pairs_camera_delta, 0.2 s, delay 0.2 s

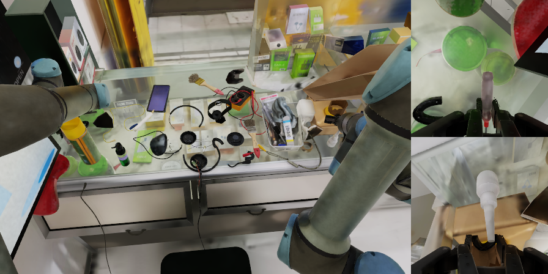R 492 -61 990, 18 -15 97, -97 -20 15, 39. L -544 -14 1028, -23 61 75, -75 38 -54, 16. Camera 831, 0 -60 -80

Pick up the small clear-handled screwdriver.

R: position x=+0 y=-1 z=+0 grip=+10 | L: position x=+3 y=-13 z=-15 rotation rx=-0.2 ry=+0.0 rz=+0.0 grip=-16
